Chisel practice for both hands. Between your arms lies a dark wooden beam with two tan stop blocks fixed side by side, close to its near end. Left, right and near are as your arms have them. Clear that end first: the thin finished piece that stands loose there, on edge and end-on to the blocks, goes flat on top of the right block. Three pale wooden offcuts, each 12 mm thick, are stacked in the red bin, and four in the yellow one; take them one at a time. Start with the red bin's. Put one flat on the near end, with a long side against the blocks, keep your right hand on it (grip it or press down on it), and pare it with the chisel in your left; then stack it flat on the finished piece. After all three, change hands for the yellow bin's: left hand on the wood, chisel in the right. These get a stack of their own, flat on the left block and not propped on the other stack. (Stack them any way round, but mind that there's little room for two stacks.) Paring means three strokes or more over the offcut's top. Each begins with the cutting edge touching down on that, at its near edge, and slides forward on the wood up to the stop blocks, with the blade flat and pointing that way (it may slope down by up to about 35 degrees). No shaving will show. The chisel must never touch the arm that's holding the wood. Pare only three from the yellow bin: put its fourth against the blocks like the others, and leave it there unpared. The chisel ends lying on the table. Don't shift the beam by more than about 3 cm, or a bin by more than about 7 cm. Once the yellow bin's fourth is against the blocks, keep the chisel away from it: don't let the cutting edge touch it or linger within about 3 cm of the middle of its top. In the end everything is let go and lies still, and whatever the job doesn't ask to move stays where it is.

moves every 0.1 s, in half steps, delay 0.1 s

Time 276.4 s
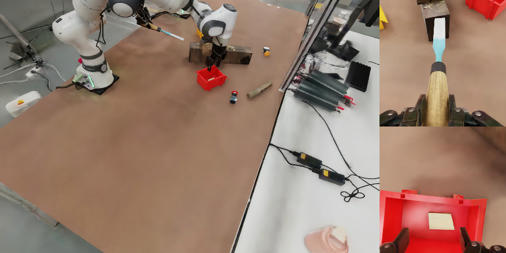C553 R548695505494600506575500566067e448580468 L453670570557581488480499402033e481571667

R515560494500492500500
R514552496500494500500
R511538497
R508530498500496500500
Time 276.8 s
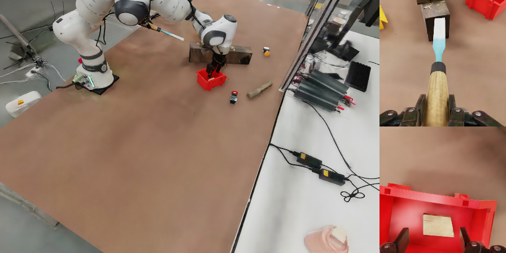C553 R550705504493600506572500569067e452586467 L453670570557581488480499402033e481571667

R505532498
R507530499
R505520498
R505514498498498499500
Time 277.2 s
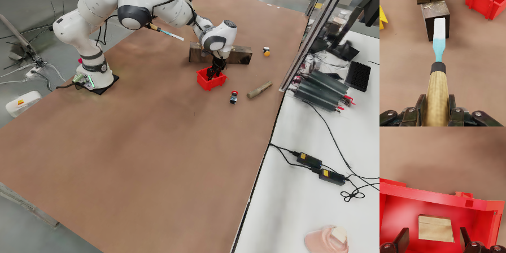C553 R551710504493600506571501570067e453589467 L453670570557581488480499402033e481571667

R503508499
R503510499
R501512498
R501516498
